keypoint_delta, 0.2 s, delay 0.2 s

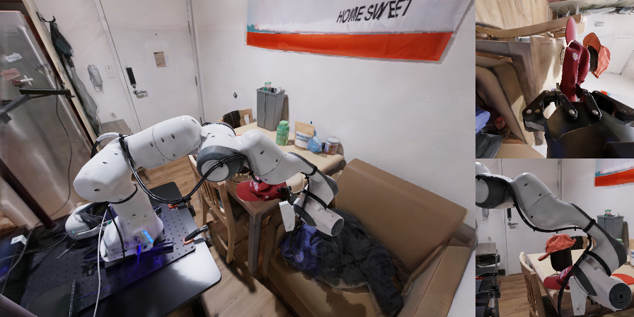R 211 699 698, -38 38 84, -25 -92 30, 41. Camera 819, 0 57 82, 100 0 0

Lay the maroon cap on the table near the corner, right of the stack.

R493547515498467513517540489
